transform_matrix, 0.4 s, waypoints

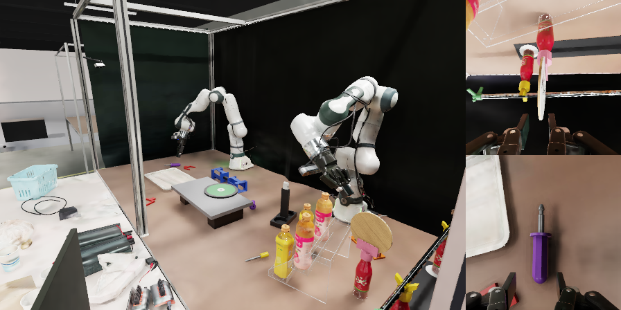R 383 -887 89, 39 18 -90, -14 -96 -26, 51. L 461 763 366, 4 76 -65, -100 3 -3, 27. Camera 1284 1222 755, -56 -78 -28, -82 58 0
right matrix: 0.911 -0.143 0.386 0.383 -0.228 -0.956 0.184 -0.887 0.342 -0.255 -0.904 0.089; gripper: 0.051
left matrix: 0.003 -0.999 0.040 0.461 -0.648 0.028 0.761 0.763 -0.762 -0.028 -0.647 0.366; gripper: 0.027

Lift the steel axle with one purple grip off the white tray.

right matrix: 0.907 -0.154 0.391 0.400 -0.237 -0.955 0.176 -0.880 0.347 -0.253 -0.903 0.051
